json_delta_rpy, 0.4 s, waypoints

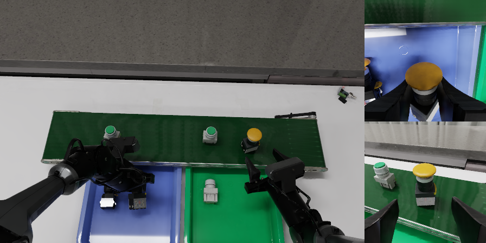R 332 -215 122, 91 30 -30, 31 -95 0, 66. L 269 92 64, 4 -32 -95, -5 -95 32, 28. Camera 17 -7 871, 48 -1 -88, 1 -100 2

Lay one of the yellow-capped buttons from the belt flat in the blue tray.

{"right": {"position": {"x": 0.2, "y": -0.3, "z": 0.2}}, "left": {"position": {"x": -19.4, "y": 6.6, "z": -34.9}, "rotation": {"roll": 2.2, "pitch": 10.7, "yaw": 0.2}, "grip": 0.00}}
